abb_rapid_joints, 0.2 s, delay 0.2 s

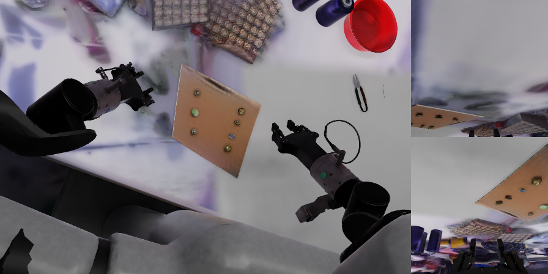R joints 17 70 -62 -133 -107 -28 37, 316 -150 120, 56 31 -77, -49 87 0, 32. L joints -19 75 73 -122 122 -14 -16, 309 162 70, 52 -44 -73, 65 76 0, 31. Camera 77 242 867, 20 -28 -94, 27 -90 33
T_ROB_R: MoveAbsJ [16.7,69.9,-61.7,-133.5,-106.8,-27.5,36.8], vmax, fine, tool0;
T_ROB_R: g_MoveTo 32.0;
T_ROB_L: MoveAbsJ [-19.3,74.5,72.5,-122.4,122.2,-14.0,-16.4], vmax, fine, tool0;
T_ROB_L: g_MoveTo 30.9;

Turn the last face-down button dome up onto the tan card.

Stop;
